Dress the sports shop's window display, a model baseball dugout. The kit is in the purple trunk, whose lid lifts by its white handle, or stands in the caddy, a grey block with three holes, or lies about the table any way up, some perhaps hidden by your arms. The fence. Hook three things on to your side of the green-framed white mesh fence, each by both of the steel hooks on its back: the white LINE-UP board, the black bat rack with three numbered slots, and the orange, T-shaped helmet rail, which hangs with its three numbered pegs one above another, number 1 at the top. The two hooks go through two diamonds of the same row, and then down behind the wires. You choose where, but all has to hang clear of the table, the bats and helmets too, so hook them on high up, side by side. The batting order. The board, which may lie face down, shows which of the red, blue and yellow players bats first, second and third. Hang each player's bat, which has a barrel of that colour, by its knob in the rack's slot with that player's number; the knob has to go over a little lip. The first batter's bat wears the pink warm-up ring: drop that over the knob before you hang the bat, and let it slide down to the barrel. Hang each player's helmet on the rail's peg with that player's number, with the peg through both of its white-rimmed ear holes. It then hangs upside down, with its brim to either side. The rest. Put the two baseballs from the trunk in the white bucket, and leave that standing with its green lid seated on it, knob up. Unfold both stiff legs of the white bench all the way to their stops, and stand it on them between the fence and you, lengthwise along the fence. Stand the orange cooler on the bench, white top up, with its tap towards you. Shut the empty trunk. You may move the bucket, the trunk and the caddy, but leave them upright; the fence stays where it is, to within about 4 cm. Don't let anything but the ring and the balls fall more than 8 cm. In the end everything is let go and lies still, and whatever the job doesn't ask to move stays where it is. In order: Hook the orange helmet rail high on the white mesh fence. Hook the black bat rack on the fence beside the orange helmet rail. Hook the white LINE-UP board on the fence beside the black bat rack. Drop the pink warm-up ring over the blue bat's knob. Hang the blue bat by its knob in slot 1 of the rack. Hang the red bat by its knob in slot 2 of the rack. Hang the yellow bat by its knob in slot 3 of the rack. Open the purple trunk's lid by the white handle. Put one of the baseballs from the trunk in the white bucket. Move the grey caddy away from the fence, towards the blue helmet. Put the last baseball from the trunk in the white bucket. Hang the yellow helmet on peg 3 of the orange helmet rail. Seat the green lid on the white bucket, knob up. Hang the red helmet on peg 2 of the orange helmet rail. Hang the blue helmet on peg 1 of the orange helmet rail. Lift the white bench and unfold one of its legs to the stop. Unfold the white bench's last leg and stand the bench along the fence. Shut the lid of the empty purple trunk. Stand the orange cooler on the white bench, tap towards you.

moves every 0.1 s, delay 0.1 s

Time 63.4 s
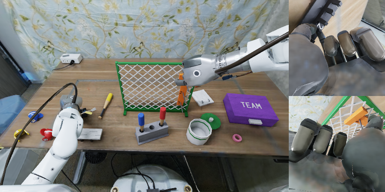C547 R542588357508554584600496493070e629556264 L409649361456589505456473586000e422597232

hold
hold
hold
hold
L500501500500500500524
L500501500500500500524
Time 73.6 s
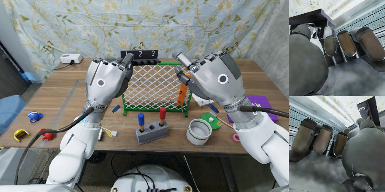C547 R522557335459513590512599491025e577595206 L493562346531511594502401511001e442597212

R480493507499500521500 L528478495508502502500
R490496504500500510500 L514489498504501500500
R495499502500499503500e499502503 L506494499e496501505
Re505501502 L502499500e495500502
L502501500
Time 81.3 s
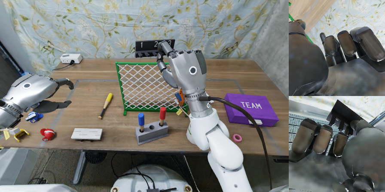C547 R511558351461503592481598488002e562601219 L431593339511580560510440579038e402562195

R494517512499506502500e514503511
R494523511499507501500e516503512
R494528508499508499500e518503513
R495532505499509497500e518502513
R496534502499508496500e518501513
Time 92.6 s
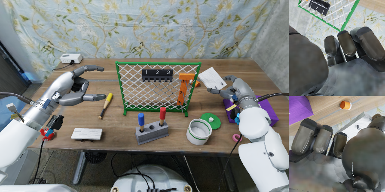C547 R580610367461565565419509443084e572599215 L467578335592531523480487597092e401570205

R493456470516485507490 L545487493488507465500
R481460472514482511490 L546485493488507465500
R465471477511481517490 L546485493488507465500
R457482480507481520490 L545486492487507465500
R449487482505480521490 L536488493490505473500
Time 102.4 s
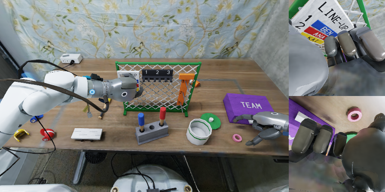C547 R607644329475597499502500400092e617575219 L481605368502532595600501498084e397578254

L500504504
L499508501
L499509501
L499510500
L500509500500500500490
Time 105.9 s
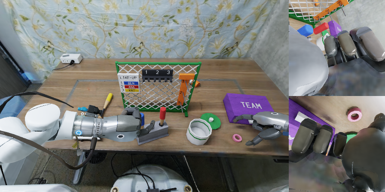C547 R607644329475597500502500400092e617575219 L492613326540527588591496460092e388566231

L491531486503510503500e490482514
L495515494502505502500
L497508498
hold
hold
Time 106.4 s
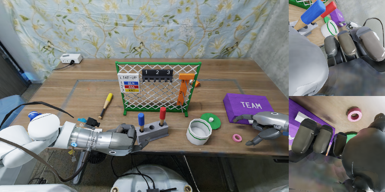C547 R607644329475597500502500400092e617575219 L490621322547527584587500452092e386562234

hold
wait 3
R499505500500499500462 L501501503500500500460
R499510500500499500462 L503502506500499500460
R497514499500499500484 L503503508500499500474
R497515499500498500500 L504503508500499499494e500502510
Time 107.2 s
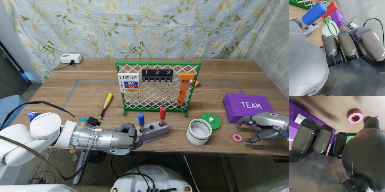C547 R607647329475597500503501400052e617576220 L491621324546527584588500452048e386563235

R495518499 L504504509e500501512
R495518499 L504504508
R494516500 L503503507
R495511499 L502501505
R497504500 L503502505
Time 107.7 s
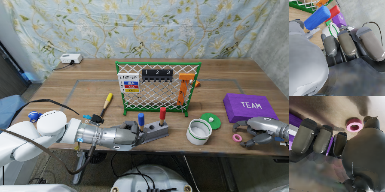C547 R606654329475597500504500400053e616578222 L492623327546526585588500452044e387564239

R498501500 L504502507
L504502507e500501510
R499501499 L504502507e499499511
L503503507
L504502507
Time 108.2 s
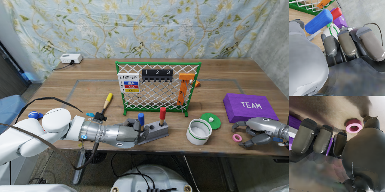C547 R605654329475597499504500400053e616579222 L494624330546526585588500452044e387566242

L503501505
L501501502
Le498497503
Le498497503
hold
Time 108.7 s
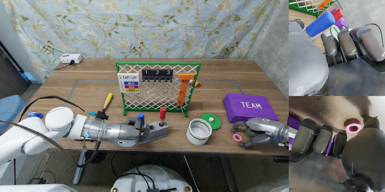C547 R605654329475597499504500400053e616579222 L494624331546526585588500452044e388567244

R500500500500500500460 L500499500500500500460
R500500500500500500460 L500499501500500500460
R500500500500500500469 L500499501500500500483
R500500500500500500469 L501499500501500500483
R500500500500500500469 L500500500501500500483
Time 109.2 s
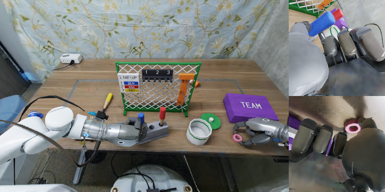C547 R605654329475597499504500400033e616579222 L494624331546526585588500452019e388566244

hold
hold
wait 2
R500492500 L500492500
R500484500 L500484500
R495467501 L501464501
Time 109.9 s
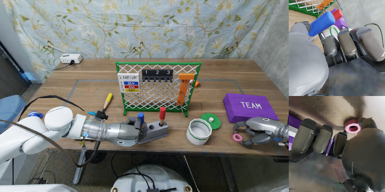C547 R605651329474597499504500400033e616578221 L494622331546526585588500452019e387564244

R490455502501498501490 L501451501
R477452506503495503490 L502449501496499495490
R469457509504494503490 L502457500490497490490
R463460510504493504490 L501473500482494483490e505514489
R462459510505493505490 L502485501477492478490e510527486
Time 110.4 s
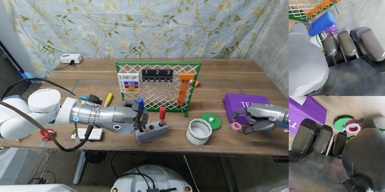C547 R593630333468595502511505401033e619574220 L496601331547532582588480458019e384558244

R462459511505493505490 L501492503474491475490
R461459511505493505490e509492508 L501493502474491476490
R461458512505493505490e510491511 L502494501473491476490
R461460510504493504490 L502494500473491476490
R461461510504493504490 L502495500473492475490
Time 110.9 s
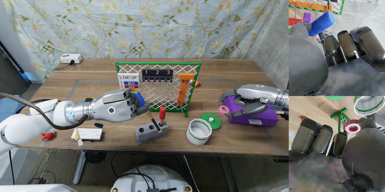C547 R574610338459591505521514403033e622571224 L497596331552546572572431493019e389569238

R460458511505492505490 L502496499473493475490e510515489
R460458512505492505490 L503497499473494475490e511515490
R461459512504493505490 L504498499473495475490
R460459510504492504490 L504499499473496475490
R460458508504492502490 L504499499473496474490
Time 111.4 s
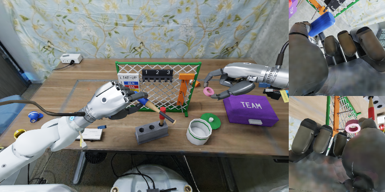C547 R557591343451587506529523407033e625569233 L498593332566549556537413533019e395576233

R459458506502490499490 L504499499473496474490
R459457505501489498490 L505499499473497474490
R459457504501489496490 L506503500476497472490e530524482
R460458503501489495490 L508507501478497470490e538528482
R460459502501488494490 L509514504479496468490
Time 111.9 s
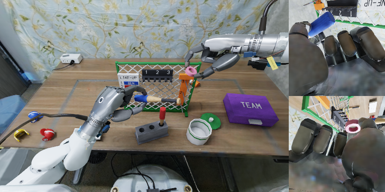C547 R535568346452588498546523415033e629559254 L500592332586531541490432573019e408587226

R461460503501488494490e497478555 L509517507481495468490
R461471500500485492490e486498564 L510519507482495467490
R455477496500481491490 L512519507483496466490e556523494
R453499489499474487490 L513519507483496466490e561519493
R453518484498468483490 L511519508482495466490
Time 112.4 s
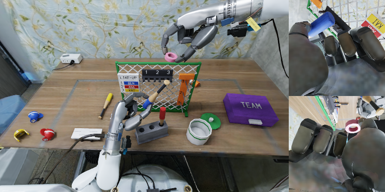C547 R517558344469594485571513431033e624552280 L504600336589491545455475586019e430598223

R464523486497475486490 L508515506487496475490
R476517492498484491490e476486536 L508509503491498483490
R490508497499492496490e492486515 L503503502496499492490e523501494
R497503499500497498490 L502500500e516500493
L496501501
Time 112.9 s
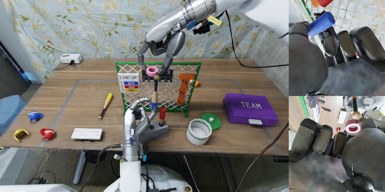C547 R507566340488597477588500452033e611551300 L508604338583475549449500586019e445601222

L495501502
L498499501
hold
hold
R502502498
R503505498
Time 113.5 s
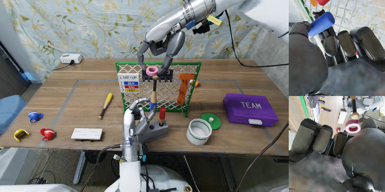C547 R507566340488597477588500452033e612550300 L507604338583475550448500585019e446601221

R503505498
R503505498499500499490e509487497
R504506498e510484497
R505506499
R502506499
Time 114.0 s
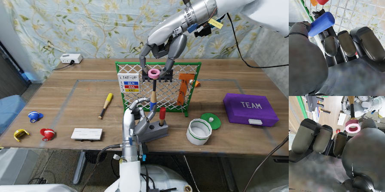C547 R509569339489597477588498452033e614547299 L506604338583474550448500585019e446601221

R500506499
R500506499
R501507499e504493498
R501508499e505493498
R501508499
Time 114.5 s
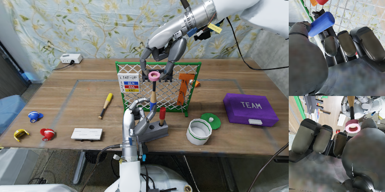C547 R509571339489597477588499452033e615546298 L506605338583475550448500585019e446601221

R500507499
R500507500
R500506500
R500507499
R500508499
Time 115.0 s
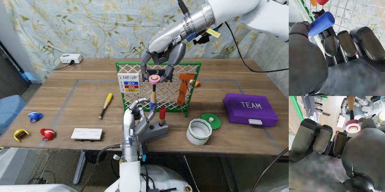C547 R509574339489597477588499452033e615546297 L506605338583475550448500585019e446601221

R500507499e502497499
R500504499e502496499
hold
hold
hold
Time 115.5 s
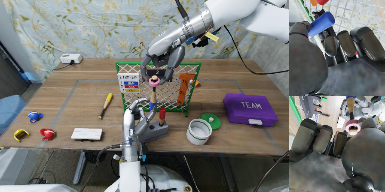C547 R509576339489597477588498452033e616546297 L506605338583475550448500585019e446601221

R500500501500500500525
R500500500500500500525
R500500500500500500521
hold
hold
hold
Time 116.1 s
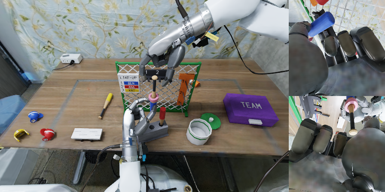C547 R509576339489597477588498452053e616545297 L506605338583475550448500585019e446601221

hold
R501495501
R502490503
R499478505505497500500
R496468506509495501500 Le513499494
R485480497519487503500 L488507500494504499490e499495484
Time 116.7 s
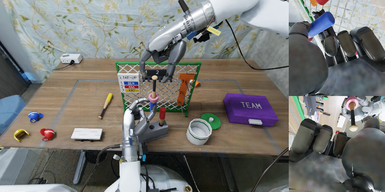C547 R508569340490598481590501455053e615545299 L507604338583474549449499586019e444600218

R477499490528481504500 L473516501487507499490
R471510481530477505500 L458519499480511500490
R470510479529477506500 L454515496476514498490
R471510479528478506500 L454495486477514494490
R471509479528478505500 L459474478479512491490
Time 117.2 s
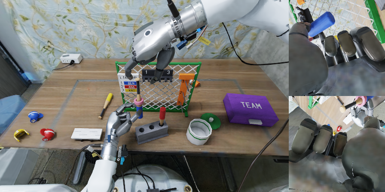C547 R497571336482595524597521491053e611548301 L490612338589484542464531588019e430592209

R471509479529477505500 L473465467483519488490
R470509479529477506500 L483468462487526486490
R477506483521483505500e489521497 L489479471492522491490
R484503485513488504500e497509497 L492488481496515495490
R494501494507495501500 L496494490498508498490
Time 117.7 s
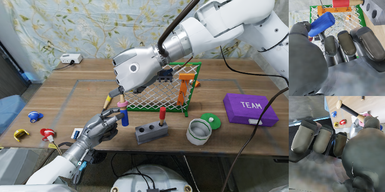C547 R484576328460573556591522536053e603560302 L480600323595471515505558581019e406573201

R498501495 L497498497
L498499499
L499498499
L499498499
L499498500
L500498500
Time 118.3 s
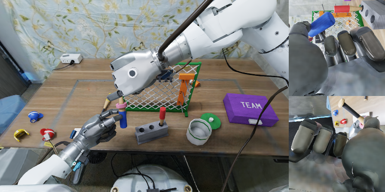C547 R484576327459572556590521538053e603561302 L480600323595472513507559581019e403570202

hold
hold
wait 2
R498505504499499500475
R496510507498499500475
R495513509498500500490
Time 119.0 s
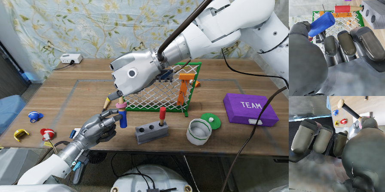C547 R483578328459572555590521539028e603561302 L480600323595472512507558581019e403570202

R495513507e502493503
R496510505498499500500e506488503
R499508505
R498507505
R497507505
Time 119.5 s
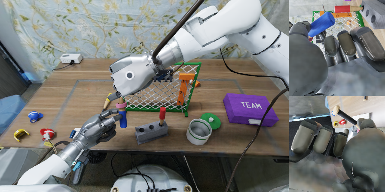C547 R481582331459573554590522539028e603559303 L480600323595472512507558581019e403570202

R496506504e501494503
R497507503e503492503
R499506504
R499504502
R500501502
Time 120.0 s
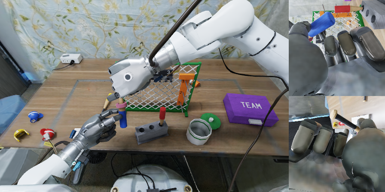C547 R480585332459574554590522539028e603558303 L480600323595472512507558581019e403570202

R500500501
hold
R500500501500500500471
R500500501500500500471
R500500501500500500494
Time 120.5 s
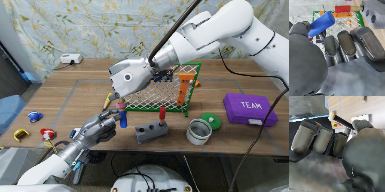C547 R480585333458574553589522539008e602558304 L480600323595472512507558581019e403570202

R500500501500500500494
R500500501500500499494
hold
hold
hold
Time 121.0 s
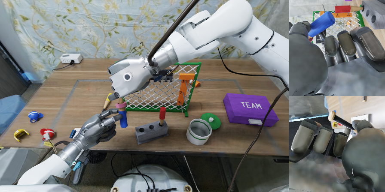C547 R479585333459574553589522539007e602558304 L480600323595472512507558581019e403570202

hold
L500500500500500500527
L500500500500500500527
L500500500500500500520
hold
hold
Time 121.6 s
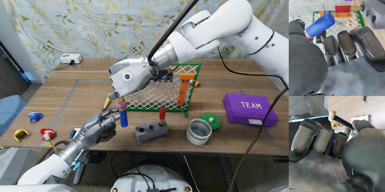C547 R480585333459574554590521539007e602558304 L480600323595472512507558581041e403570201

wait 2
L494502499
L489503499
L471507498
L456509496
R508508507508503501495e515501487 L444503497
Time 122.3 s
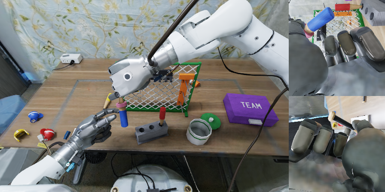C547 R480585333459574554590521539007e605559301 L470601321595471512508558581041e401567201

R517516514515506501495e525507474 L441494499
R529528518521509500495 L440488500
R532533520525511501495 L440488500
R534536519526511501495 L454491500
R532538513524510501495 L468494501
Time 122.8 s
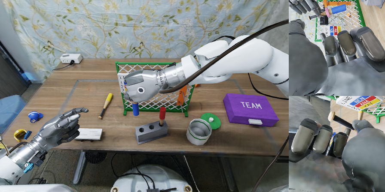C547 R493596348471543586596508529007e616563286 L443596321595471512507558581041e397559199

R523531507517508501495 L485498500
R515527499509505500495 L494500500
R506514498504502500495
R503508498
R501502499
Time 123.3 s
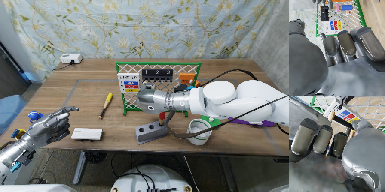C547 R500605351478526594597503522007e622566272 L440595321595472512507558581041e396557199

hold
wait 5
R502502511499500501495
R503504520498500502495
R504502519
R502500516
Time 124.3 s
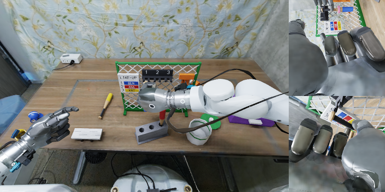C547 R501606356478527594597505522007e621566273 L440595320595472512507558581041e396557199

R500499514
R500499512
R500499510
R500499509
R501499510
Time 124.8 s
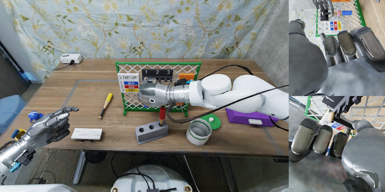C547 R501606361477527594597506522007e620567275 L440595320595472512507558581041e396557199

R501500509
R501500507
R500503503
R500506501
R500506500
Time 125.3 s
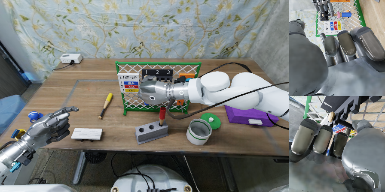C547 R501606363477526594597505522007e619567276 L440595320595472512507558581041e396557199

R500505499
R500503499
R500502499
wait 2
R500501500500500500525 L511504503503501504500
R500501500500500500525 L523508506506501508500
R501500495499500500517 L538512510510502511500
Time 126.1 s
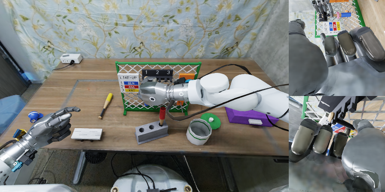C547 R501608363478527594597505522025e620567275 L443598322597478511503556583041e397560201

R502497491 L547513512512504513500
R508492477 L551513513513504514500
R513488466499501499500 L551512514513504515500
R528487466494506497500 L552512513513504514500
R541485474489510495500 L552511513513504514500
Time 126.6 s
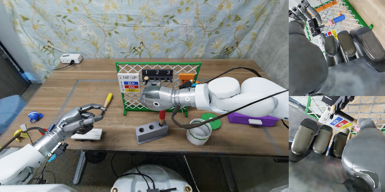C547 R507605352482533592598506517027e626558269 L466606328600505502496537593041e399570209

R547483482489511492500 L552512513512504514500
R546482485491511492500e515448483 L552511514512504514500
R536484490494508494500e509460483 L552511514513504514500
R528488492496506495500 L552510513513504514500
R526491493495506496500 L552510513512504514500
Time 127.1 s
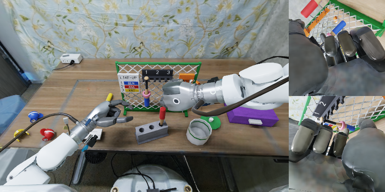C547 R527600344501551586600497500027e633542260 L490615335594534500495515599041e403581219

R528491493494506497500 L553510513512504514500
R540490496494509501500e499538465 L542506509510503510500
R550490495493512504500e495560455 L531502505507502506500
R559491501494515512500 L516500503503501502500
R561491509497515517500 L508497501
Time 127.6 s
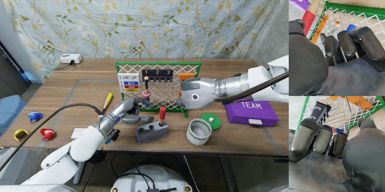C547 R545596341510561579599502486027e631553245 L506620339587550502497500600041e408588227

R560493507500512518500 L503497500
R560494505502510517500 L502498499
R559494501504508516500 L502498500
R559494499507507514500 L502498500
R545495497506505510500 L501498500
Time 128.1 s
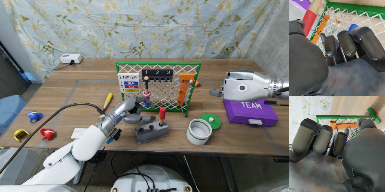C547 R570593343504560580593528475027e623570224 L507620339587549502497500600041e408589227

R532497497504503507500
R515498499502501503500
R507500500
hold
hold
